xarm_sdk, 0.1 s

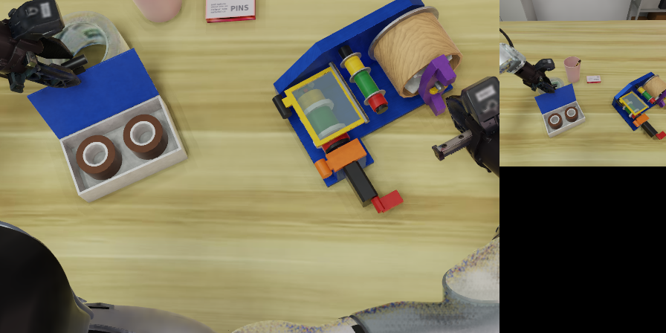R 330 -305 81, 74 43 -52, -50 86 0, 0. L 358 142 131, 12 -47 -87, 90 43 -11, 35. Camera 1 -204 877, 30 15 -94, 6 -99 -14
right.set_servo_cartesian([329.6, -305.1, 81.3, 179.6, 58.5, -150.1])
right.set_gripper_position(0)
left.set_servo_cartesian([357.6, 142.4, 131.1, -173.1, 28.4, 118.6])
left.set_gripper_position(352)

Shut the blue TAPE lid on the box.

right.set_servo_cartesian([329.5, -305.3, 81.3, 179.6, 58.5, -150.2])
left.set_servo_cartesian([356.4, 139.4, 128.3, -173.1, 28.5, 118.6])
left.set_gripper_position(345)
